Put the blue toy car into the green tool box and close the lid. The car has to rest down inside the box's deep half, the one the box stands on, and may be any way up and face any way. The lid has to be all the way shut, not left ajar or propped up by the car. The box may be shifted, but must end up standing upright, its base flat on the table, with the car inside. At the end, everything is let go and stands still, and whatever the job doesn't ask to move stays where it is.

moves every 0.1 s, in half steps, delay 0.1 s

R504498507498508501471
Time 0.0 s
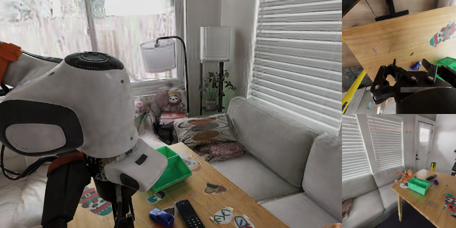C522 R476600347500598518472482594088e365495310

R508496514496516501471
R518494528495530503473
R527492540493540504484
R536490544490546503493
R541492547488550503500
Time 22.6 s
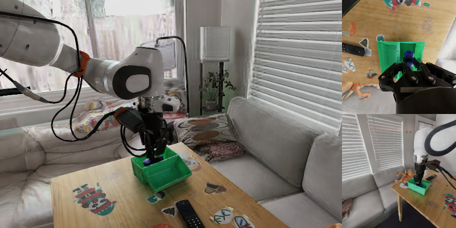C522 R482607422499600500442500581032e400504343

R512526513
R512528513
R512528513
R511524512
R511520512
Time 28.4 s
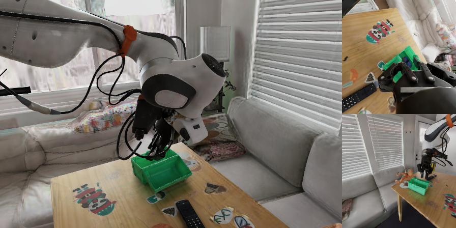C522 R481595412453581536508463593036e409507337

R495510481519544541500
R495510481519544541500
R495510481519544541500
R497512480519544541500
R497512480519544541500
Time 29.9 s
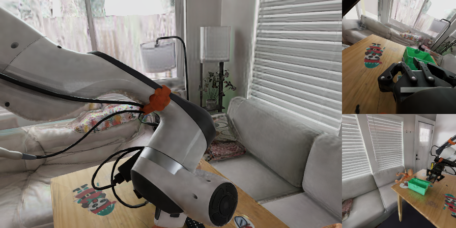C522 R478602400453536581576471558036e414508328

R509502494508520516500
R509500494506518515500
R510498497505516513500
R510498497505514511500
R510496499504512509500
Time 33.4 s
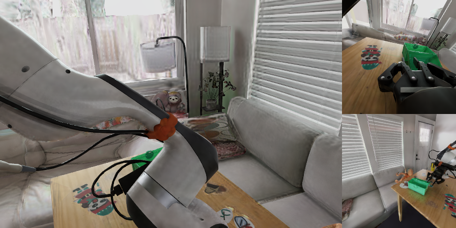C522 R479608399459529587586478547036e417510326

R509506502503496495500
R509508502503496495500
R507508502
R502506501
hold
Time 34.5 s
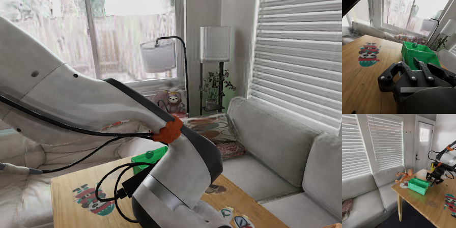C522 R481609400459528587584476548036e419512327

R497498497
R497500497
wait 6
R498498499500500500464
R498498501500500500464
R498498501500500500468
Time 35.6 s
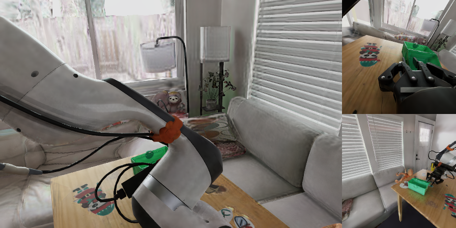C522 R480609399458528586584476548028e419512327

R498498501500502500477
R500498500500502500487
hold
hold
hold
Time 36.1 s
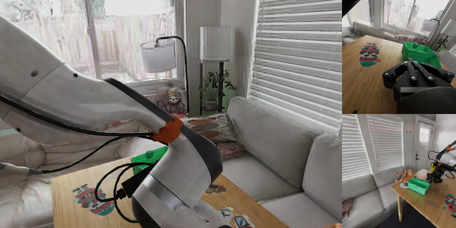C522 R480609399458528586584476548003e419512327

hold
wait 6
R503500503
R503500503
R504496501492500494498
R504494501485500489498
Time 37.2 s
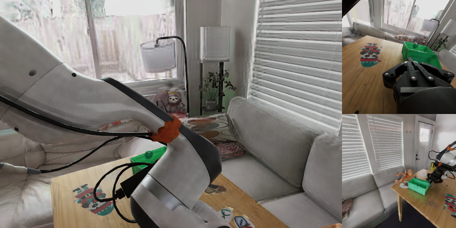C522 R480609399458528586584476548003e419511327

R504488499472500480498
R498484494462498475498
R494480491455498470498
R491478490453498469498
R491478488453498469498
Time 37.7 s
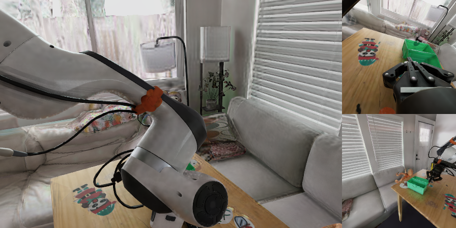C522 R482607400464545582582473551003e411506328

R491482488453498469498
R491484488453498471498
R491486488453500471498
R492486492453500469498
R490486494453498469498
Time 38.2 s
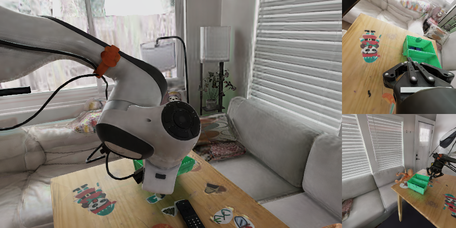C522 R482602399477575562576474559003e395499328

R491486496453498469498
R491486498453498469498
R491490498453498469498
R491490498455498468498
R492492500455498468498
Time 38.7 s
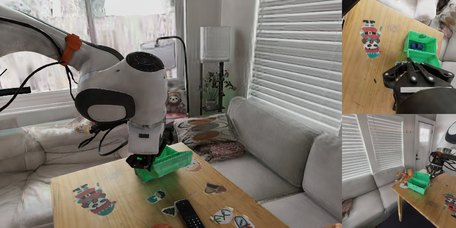C522 R481599400494593537571477567003e384496327

R494492502455498468498
R495492503455500468498
R495492505455500468498
R496494507455498468498
R498494507455498468498
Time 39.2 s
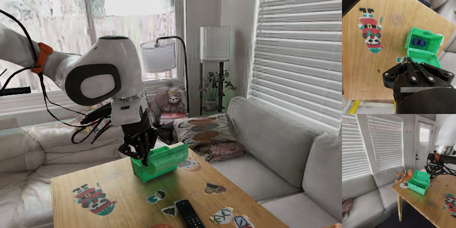C522 R479596401514599510567483572003e378495327

R498494507453498469498
R497492505453500471498
R500490508453500471498
R505490511451500471498
R508492516451500469498
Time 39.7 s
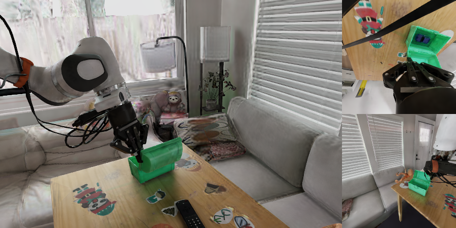C522 R476595402534593484564490576003e377495330

R512496522451502469498
R515498525453502469498
R515500527453502471498
R516500529453500471498
R516500529453500471498
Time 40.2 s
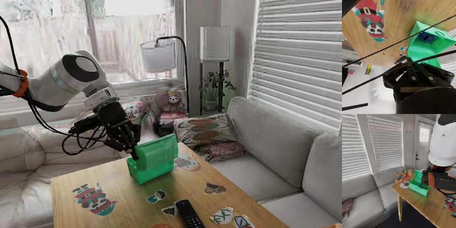C522 R473593403551575459563499577003e381497336

R514502531453502469498
R514504531453502469498
R513506534453502469498
R513508534453502469498
R516506531465502478498
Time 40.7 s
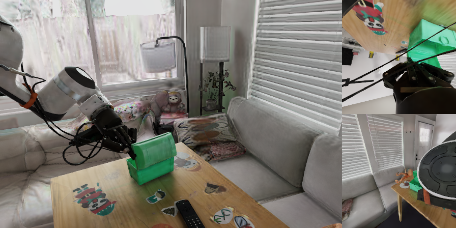C522 R472593405563552442564508577003e389501346

R516508529467502478498
R515506527465502476498
R517504525470502481498
R513508526470502481498
R515508525470504481498
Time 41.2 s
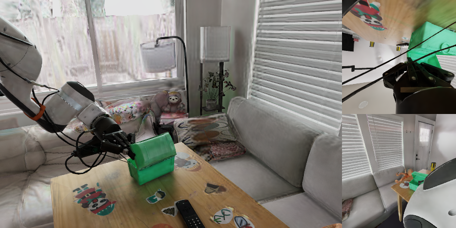C522 R471594408569528434565515574003e395509359

R514506523473504482498
R514506521477504483498
R513504519485502489498
R515502517490502492498
R514500515493502496498
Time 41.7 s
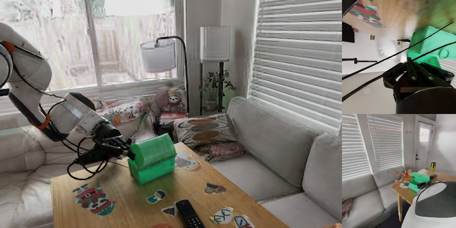C522 R470595409571514431567518572003e397515366

R514500515495502497498
R514500515495502497498
R513502511495502497498
R508502508
R505502505
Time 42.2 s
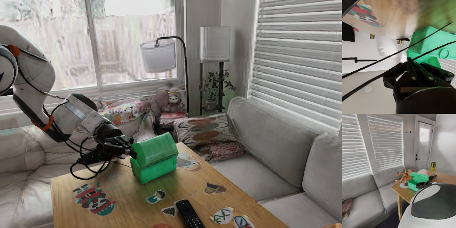C522 R472595410571511430568517571003e399516367

hold
hold
hold
hold
hold
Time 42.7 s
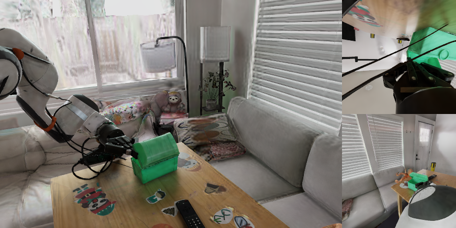C522 R472596411570510430568518571003e399518369

R499500498501500502538
R499500498501500502538
R499500498501500502534
R499500498501500502525
R499500498501500502516
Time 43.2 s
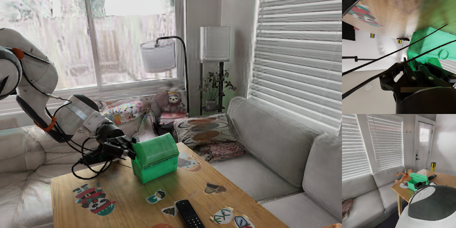C522 R472596411570510430568519571029e399518369

R499500498500500500507
hold
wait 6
R493502506507500504500
R487506514513500509500
R478512526522500515500
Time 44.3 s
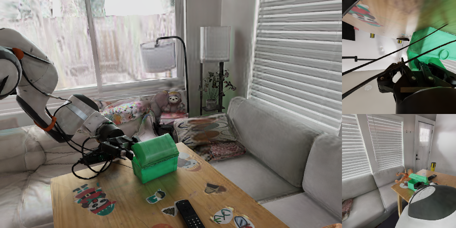C522 R472596411570511430568519571041e399518368

R468516535528500522500
R462518543533502524500
R460518546536502526500
R460518546536502528500
R464516545536504528500
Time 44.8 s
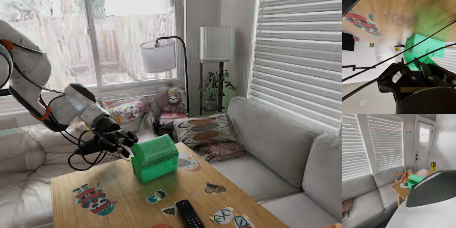C522 R467598419569531435565514575041e397514366

R458502544539504529500
R452490546539504531500
R448466538542502534500
R445448529545502536500
R448432516546502535500
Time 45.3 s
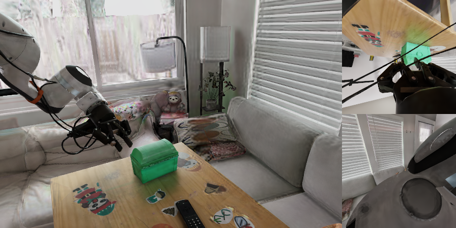C522 R459597428561557445564506577041e393509359

R449424503546502533500
R457436493537500530500
R463450485529500523500
R473478482518500514500
R481500484508500508500
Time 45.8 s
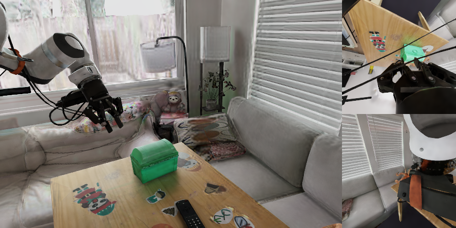C522 R452582431548580463563498577041e385500346

R488514487503500505500
R491520490
R494518491
R494514491
R494510493
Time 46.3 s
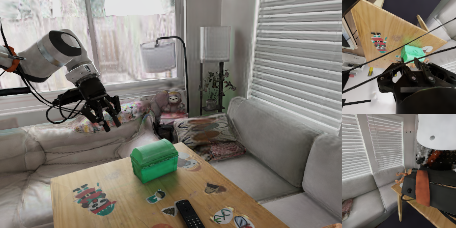C522 R451582430547581465563497578041e382499343

R495504495
R497500497
hold
hold
hold
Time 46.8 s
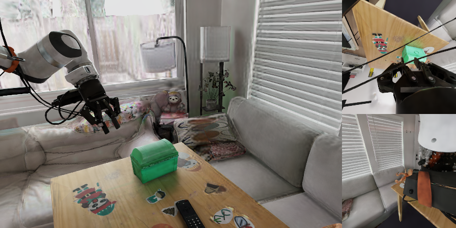C522 R450583430545582465563497577041e382499343

hold
hold
hold
hold
hold
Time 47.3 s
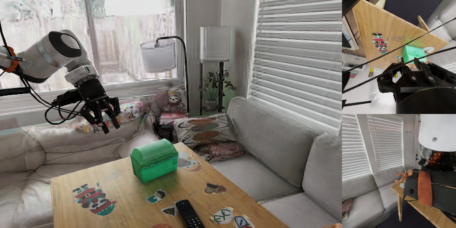C522 R450583429546582465563497577041e382499342

hold
hold
hold
hold
hold
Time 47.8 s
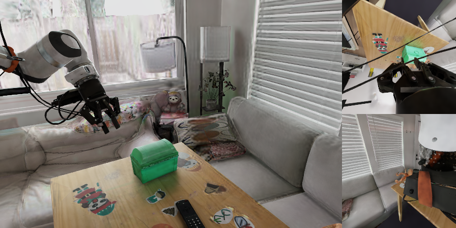C522 R450583429546582465563497577041e382499342

hold
hold
hold
hold
hold
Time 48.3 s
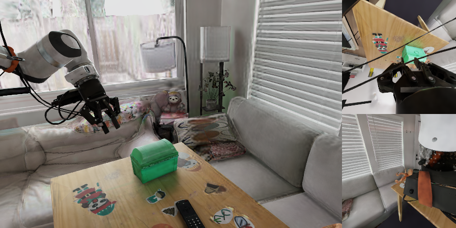C522 R450583429546582465563497577041e382499342

done
